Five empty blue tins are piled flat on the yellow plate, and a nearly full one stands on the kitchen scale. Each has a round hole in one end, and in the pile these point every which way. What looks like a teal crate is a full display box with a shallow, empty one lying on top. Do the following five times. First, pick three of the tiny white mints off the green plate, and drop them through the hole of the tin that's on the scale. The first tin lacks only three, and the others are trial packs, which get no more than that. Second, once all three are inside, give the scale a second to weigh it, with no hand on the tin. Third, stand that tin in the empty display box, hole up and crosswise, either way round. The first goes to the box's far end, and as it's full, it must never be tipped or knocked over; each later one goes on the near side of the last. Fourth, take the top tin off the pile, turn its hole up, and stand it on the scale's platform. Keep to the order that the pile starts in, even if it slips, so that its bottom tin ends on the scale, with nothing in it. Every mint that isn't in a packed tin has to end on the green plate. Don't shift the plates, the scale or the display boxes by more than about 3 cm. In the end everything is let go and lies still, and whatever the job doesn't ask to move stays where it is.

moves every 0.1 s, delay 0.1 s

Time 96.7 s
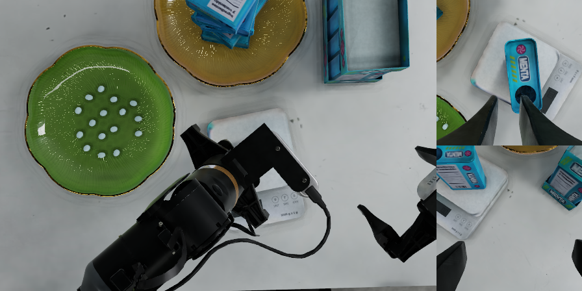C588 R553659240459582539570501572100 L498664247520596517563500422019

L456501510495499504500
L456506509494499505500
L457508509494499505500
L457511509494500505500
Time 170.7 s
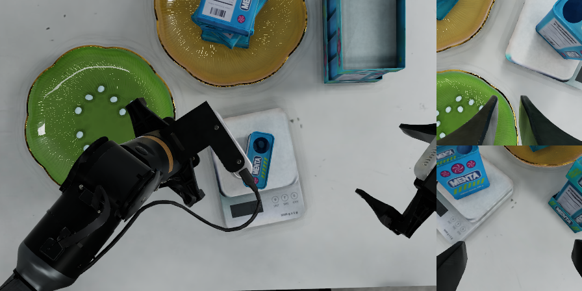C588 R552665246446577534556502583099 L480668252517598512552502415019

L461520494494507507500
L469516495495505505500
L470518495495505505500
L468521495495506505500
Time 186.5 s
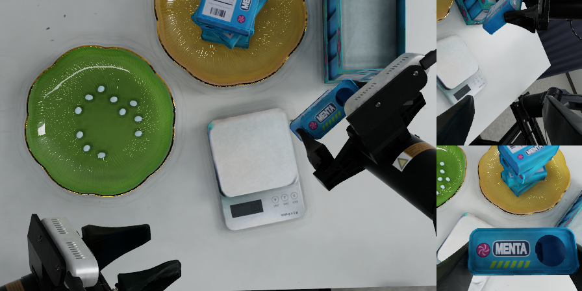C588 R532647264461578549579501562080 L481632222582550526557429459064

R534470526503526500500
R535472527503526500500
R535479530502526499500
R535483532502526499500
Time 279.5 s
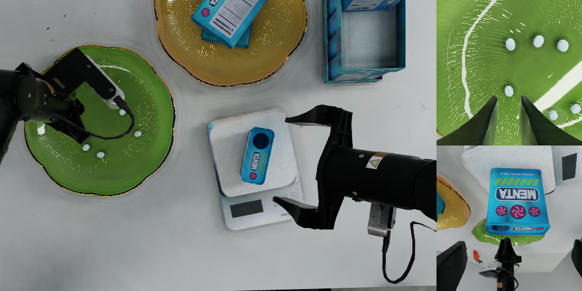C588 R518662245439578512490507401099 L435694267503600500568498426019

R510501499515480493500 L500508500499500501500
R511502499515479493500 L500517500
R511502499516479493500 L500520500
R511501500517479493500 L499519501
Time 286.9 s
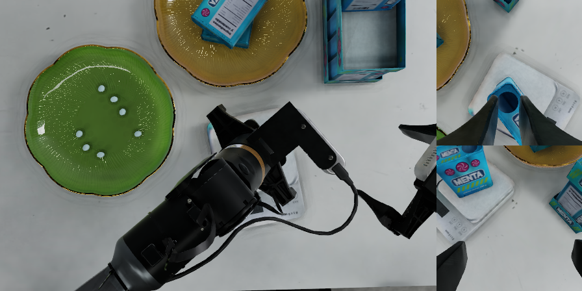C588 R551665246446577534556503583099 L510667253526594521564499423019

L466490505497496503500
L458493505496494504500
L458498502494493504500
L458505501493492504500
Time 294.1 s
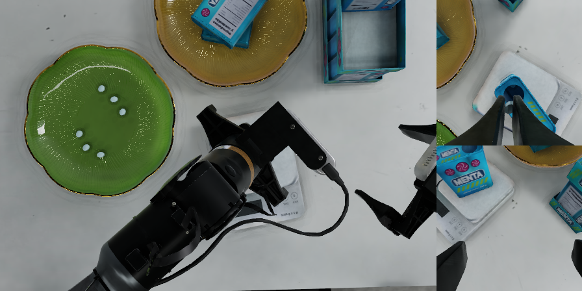C588 R551665246446577534556503583099 L509666253528593523565499424006

L506504499
L505501499
L504498500
L502496500
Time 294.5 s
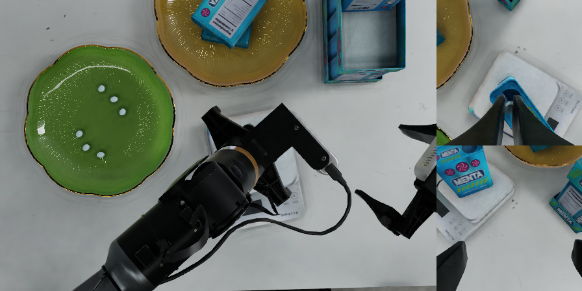C588 R551665246446577534556503583099 L510668253528593522565499424006

L502495500
L502495500
L502495500
L502495500
L502496501
L501496501
L501496501
L501496501
L501497501
L501497500
L500498500
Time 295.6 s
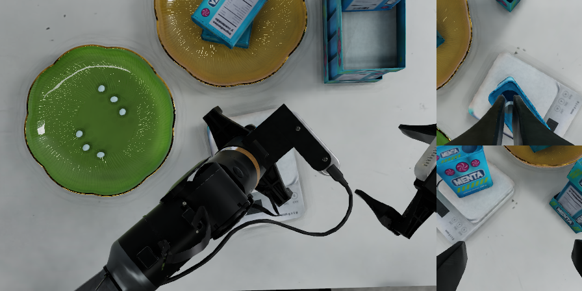C588 R551665246446577534556503583099 L510667253528593523565500424006

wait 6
L501500501
L503499501
L503499501500500499513
L501501500500500500513
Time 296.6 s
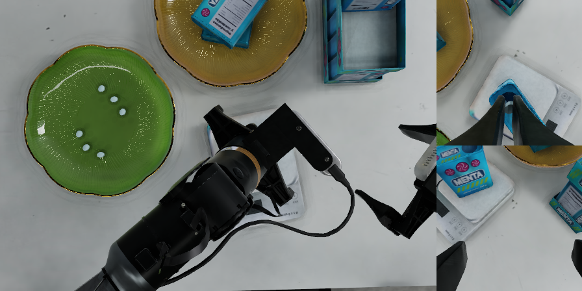C588 R551665246446577534556503583099 L511666253529593524565500424015

L500504499499500501508
L500504500
L500504499
L500503499
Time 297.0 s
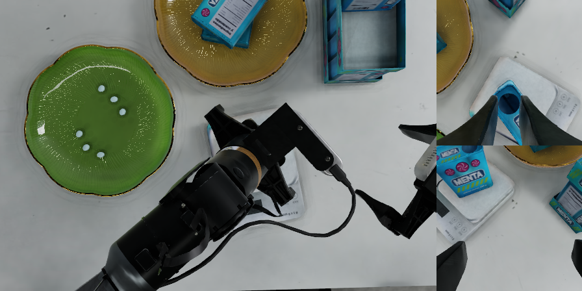C588 R551665246446577534556503583099 L511666254529592524565500424019

L500504499
L487497501499501502500
L473491503498502502500
L461492503497503504500
L453495503496503505500
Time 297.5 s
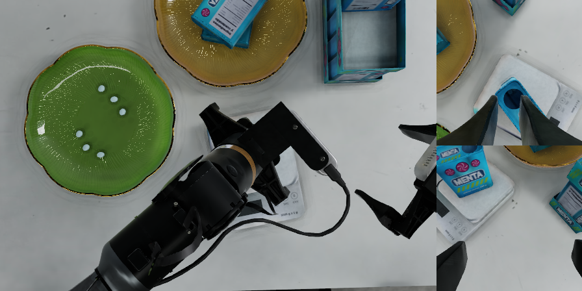C588 R551665246446577534556503583099 L506664255528593523563500423019

L451499501496504506500
L463501499496503505500
L464504499496504504500
L461507499496504504500
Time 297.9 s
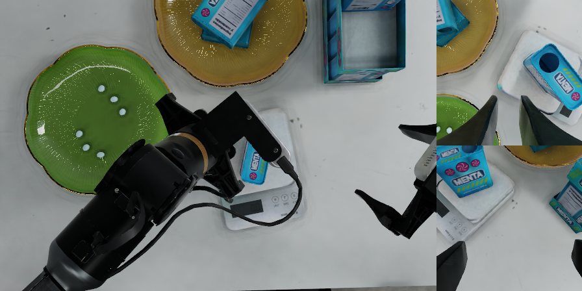C588 R551665246446577534556503583099 L493663256524595520561501421019

L455509499495505505500
L464508498496503505500
L464509498496503505500
L461511498495504505500
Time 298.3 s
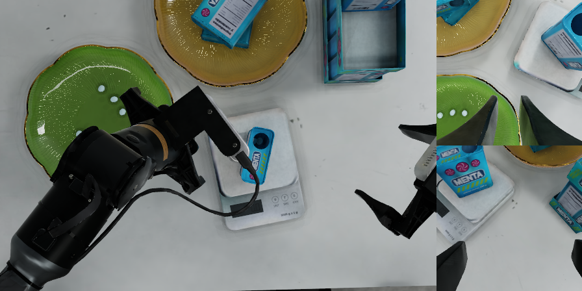C588 R551665246446577534556503583099 L481665256520597516558501419019

L457513498495505505500
L465511497495504504500
L466512497495504504500
L463514497495504505500
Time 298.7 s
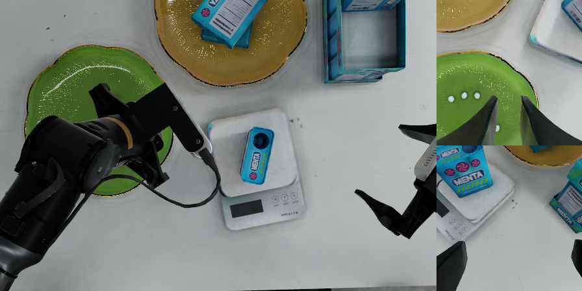C588 R551665246446577534556503583099 L469669257516598511554501416019

L458517497495504505500
L467513496496504504500
L467515496496504504500
L465517497496504505500
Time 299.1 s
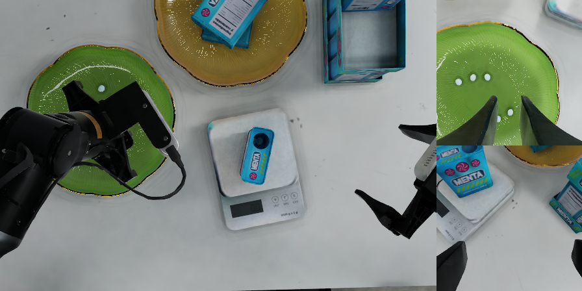C588 R551665246446577534556503583099 L458674257512599507551500414019

L460521498495504505500
L467517499496504504500
L469522499497504504500
L471526499497504504500
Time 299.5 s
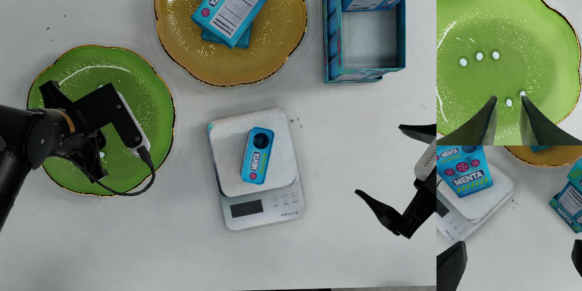C588 R551665246446577534556503583099 L446679257508600503547499412019

L472528499497503504500
L475525499497503504500
L481519499497502503500
L486517498497502502500
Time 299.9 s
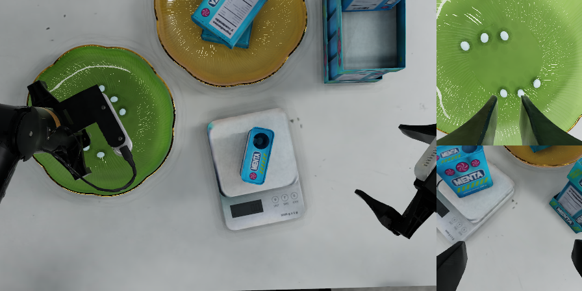C588 R551665246446577534556503583099 L440685257505600501545499411019

L490517497498501502500
L491516496
L492515496
L493514496498501501500
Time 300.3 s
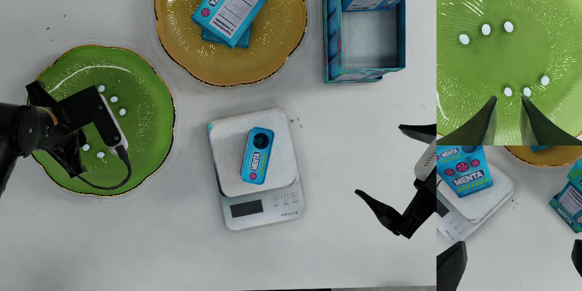C588 R551665246446577534556503583099 L438689257504600501545499411019

L493514496
L493514496497501501500
L493512496
L494509496
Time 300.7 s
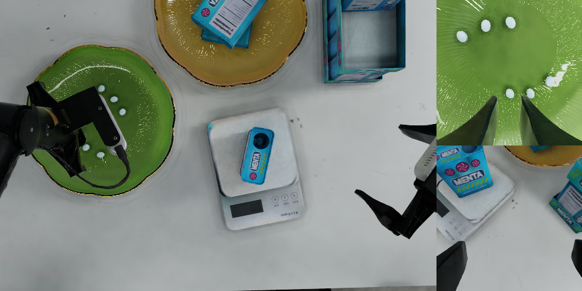C588 R551665246446577534556503583099 L437692257503600500544499410019

L495507496
L496506495
L496505495
L496505495
L496505495
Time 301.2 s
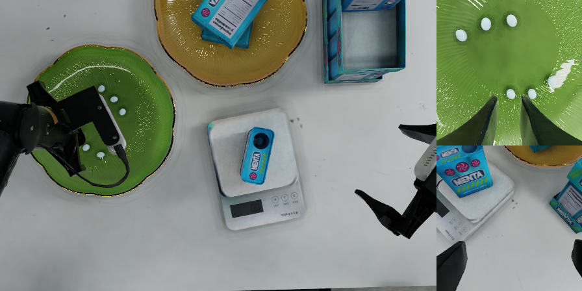C588 R551665246446577534556503583099 L436692257503600500544498410019

L497504496
L498503498
hold
hold
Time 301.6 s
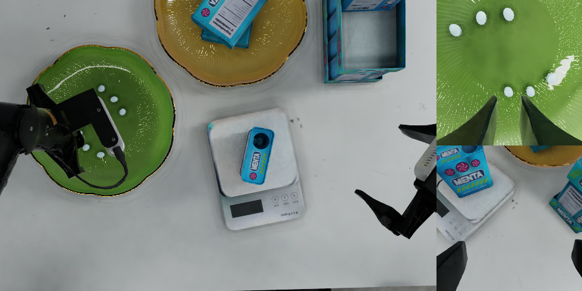C588 R551665246446577534556503583099 L436693256503600498544497410019

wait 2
L500508500
L499516500
L499519500
L500518500
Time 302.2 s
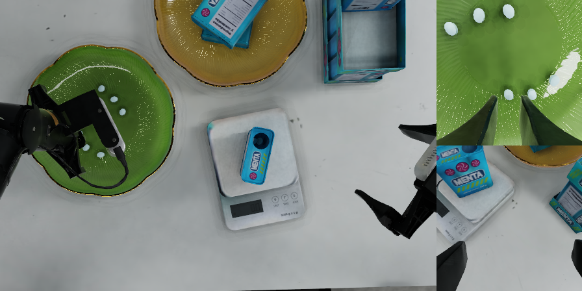C588 R551665246446577534556503583099 L435697256502600498543497410019

L501513501
L501510501
L501505501
L502502500
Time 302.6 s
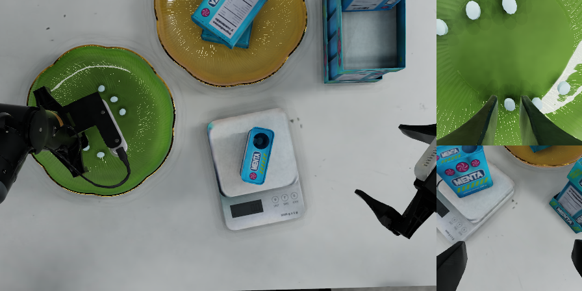C588 R551665246446577534556503583099 L435701256502600498543497410019

L502500500500499499487
L502500500500499499487
L502500500500499499495
L502500500
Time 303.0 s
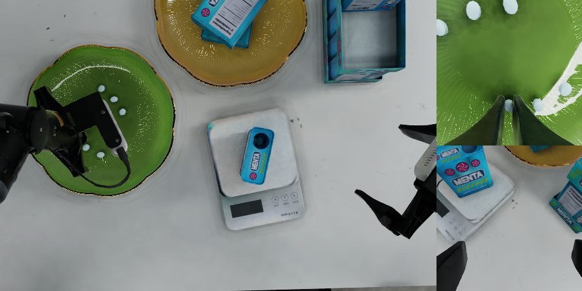C588 R551665246446577534556503583099 L435701256502600498543497410007

L501500500
hold
L503487499
L505474499
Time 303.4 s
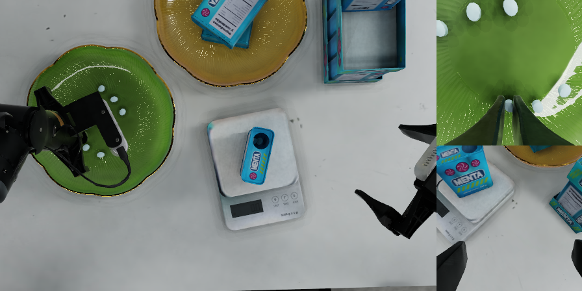C588 R551665246446577534556503583099 L435701256503600498544497410007

L520458499502498497500
L533446499504496495500
L546445497505495494500
L553447495505494493500
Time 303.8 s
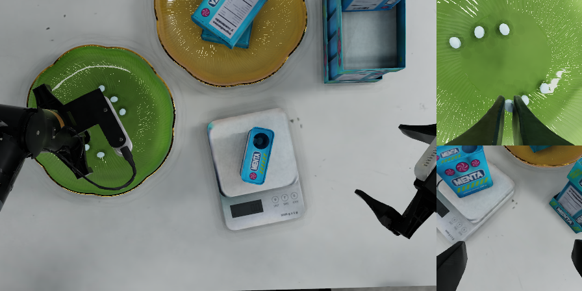C588 R551665246446577534556503583099 L443688257506600502546499411007

L557452494504494492500
L559454493504493492500
L553461494504494492500
L547466494504494493500
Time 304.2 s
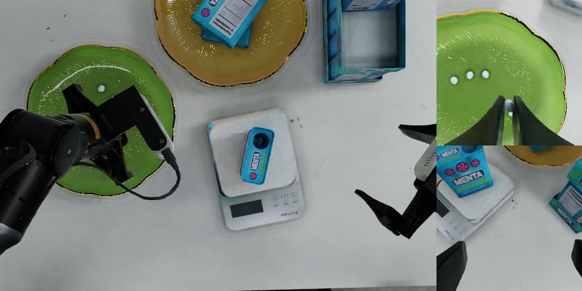C588 R551665246446577534556503583099 L464674256515599508552500415007

L542470495504495494500
L529477496503496495500
L529479496503497495500
L533479496503497495500
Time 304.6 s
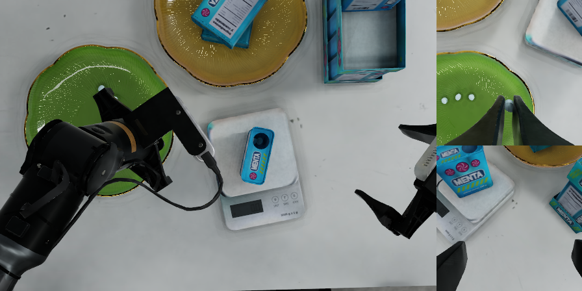C588 R551665246446577534556503583099 L474669255519597512556499417006

L540476495504496495500
L530481496503497496500
L530486497502496497500
L534488497503496497500
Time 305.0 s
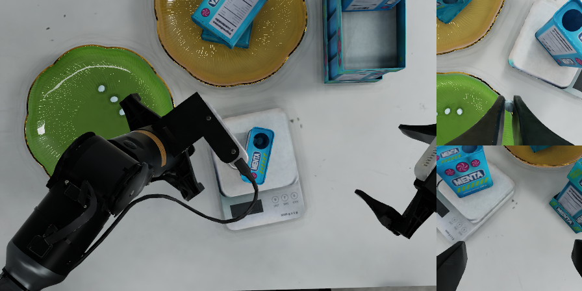C588 R551665246446577534556503583099 L486664254523596516559499419006

L540486497503496496500
L530488497503497497500
L530492498503497496500
L530496499504497496500
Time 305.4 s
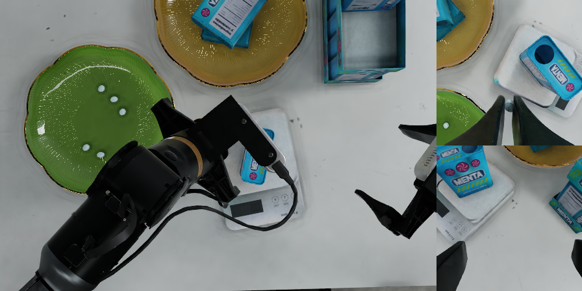C588 R551665246446577534556503583099 L496662253526595518562498421006

L533498500504497496500
L530497501504498496500
L523495502504498497500
L518497502504499497500
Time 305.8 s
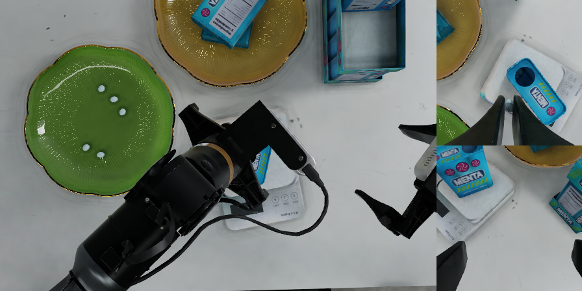C588 R551665246446577534556503583099 L504664252527594520563498423006

L515499502503499498500
L513500502503499498500
L511500502503499498500
L511498502503500498500
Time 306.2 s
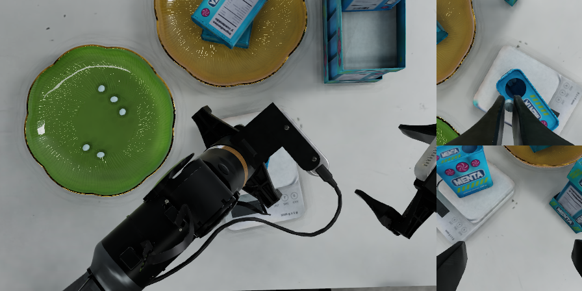C588 R551665246446577534556503583099 L507666252528594521564498423006

L510499502503500498500
L510500502
L509499502
L506497502
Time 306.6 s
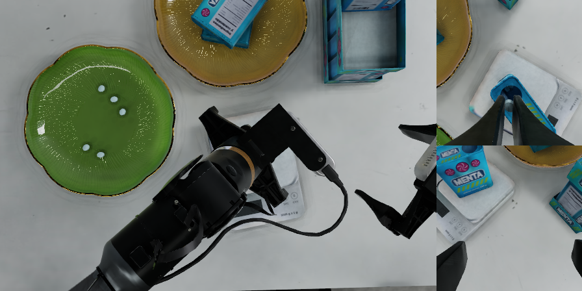C588 R551665246446577534556503583099 L509668252528593522564498423006

L505495502
L504494502
L504494502
L504494502
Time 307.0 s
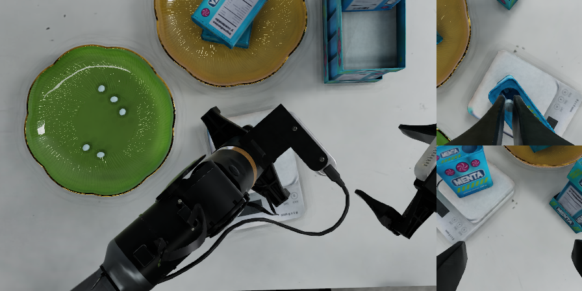C588 R551665246446577534556503583099 L510668253528593522564499423006

L503494502
L502495501
L502497501
L501498500
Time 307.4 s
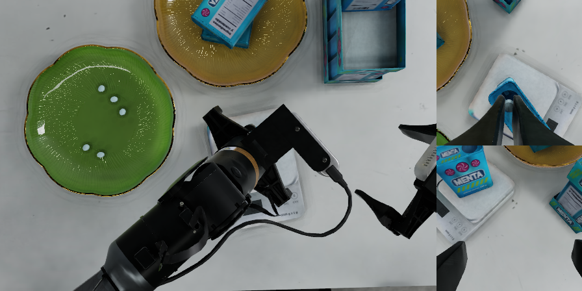C588 R551665246446577534556503583099 L510667253529593523564499423006

L501498500
hold
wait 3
L499500500500500500513
L499500500500500500513
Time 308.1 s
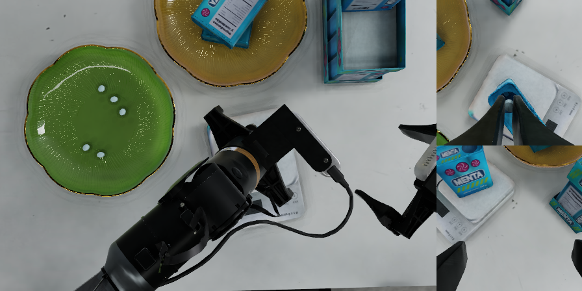C588 R551665246446577534556503583099 L510667253529593523564499423012

L499500500500500500508
hold
hold
hold
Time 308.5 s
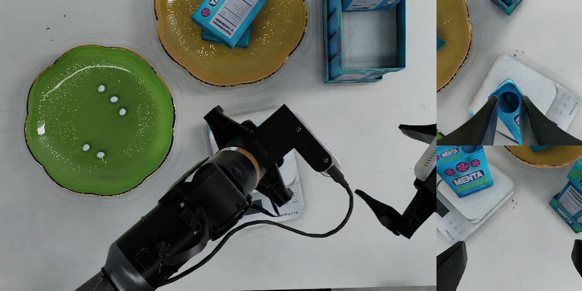C588 R551665246446577534556503583099 L510667253529593523564499423019

hold
L488495507
L477491514
R492500500500497500500 L469493523499500501500
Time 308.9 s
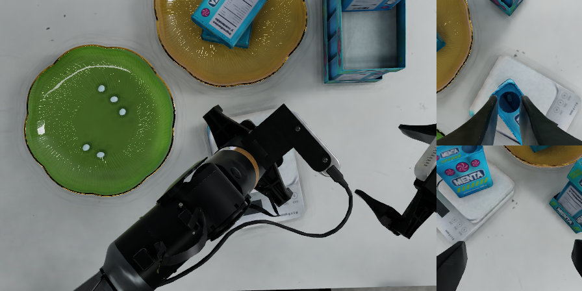C588 R551665246446577534556503583099 L507665256530592525564500423019

R483500500500495499500 L466498527
R477500501500493499500 L466502528497500503500
R483499503500495499500 L476502519498501502500
R479499505501494499500 L478504519498501501540
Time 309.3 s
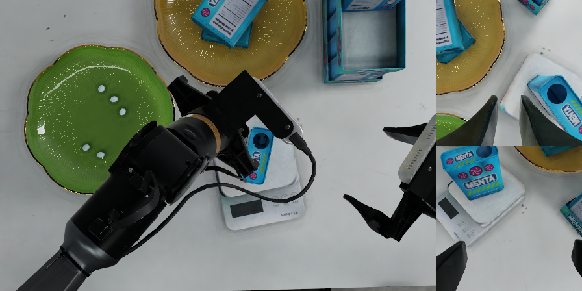C588 R545665245443577529549504587099 L497663265529592525565501424019

R471498506502492499500 L475508523497501501540
R463498505502490499500 L473510526497501501540
R472497506501492499500 L477509521497500501540
R471497506501493499500 L477510520497501501533
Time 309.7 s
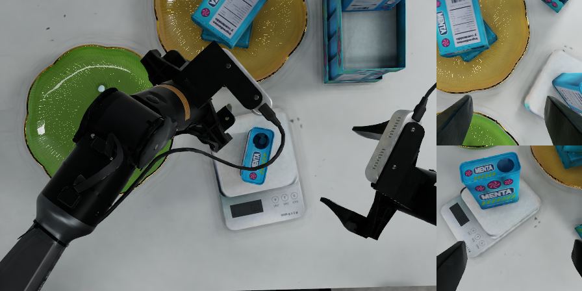C588 R534665245440577521538504592099 L488665273528593525565501424089

R470497506502492499500 L477510519497501500516
R470498506502492499500 L478510518
R474498506502493499500 L479509516
R481498506502496500500 L485508511
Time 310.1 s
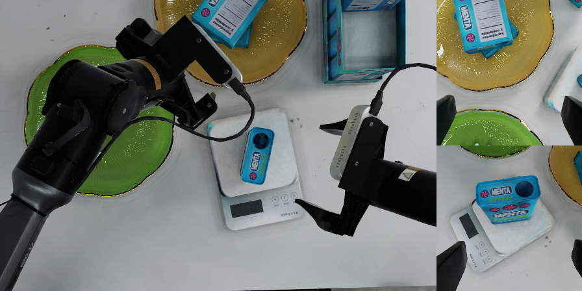C588 R525665245439577515529504596099 L481667280529592525564500423099

R485498506502497500500 L488507508
R487498505502497500500 L490507506
R487497505502498500500 L491507505
R489497505502498500500 L492507504498500499500
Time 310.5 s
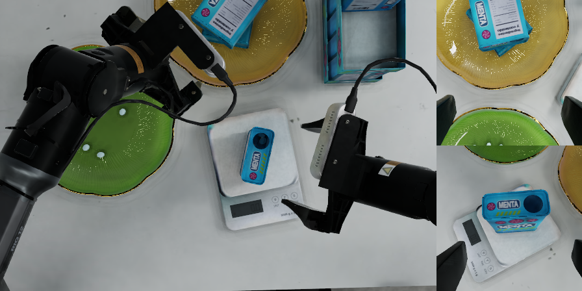C588 R521666245438578513525504597099 L478667282529592525564500423099

R490497506 L493507503
R490497506502499500500 L493507503
R490497505502499500500 L493507504
R491497505502499500500 L494508503
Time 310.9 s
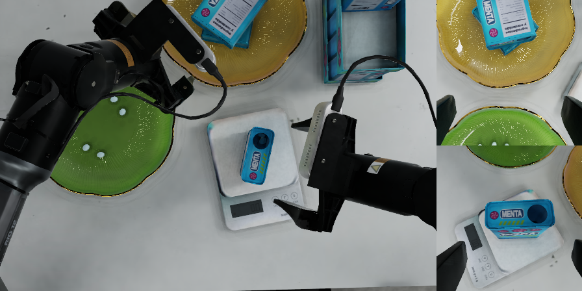C588 R518666245438578511522504597099 L475667284530592525564500423099

R494497505 L496507502
R497497505 L499506501
R498497505 L500506500
R498497505 L500505499
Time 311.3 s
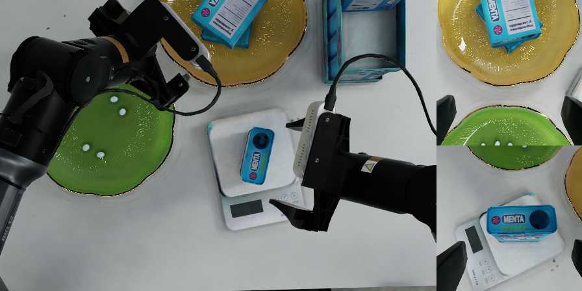C588 R517665245438578511521504598099 L474668284529592524564500423099

R499498504 L500504500
R499499502 L500504500
L500503499
hold
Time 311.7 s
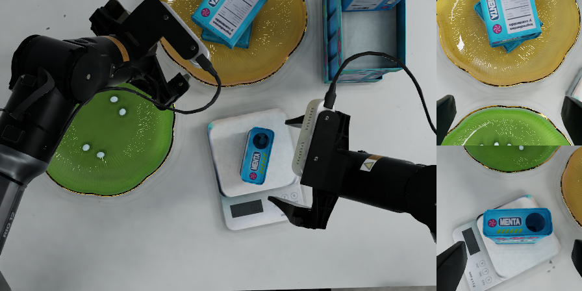C588 R517665246438577512522502598099 L474669284530592523564498423099

hold
hold
R496508501501499500500
R491516502502499499500
R487522503
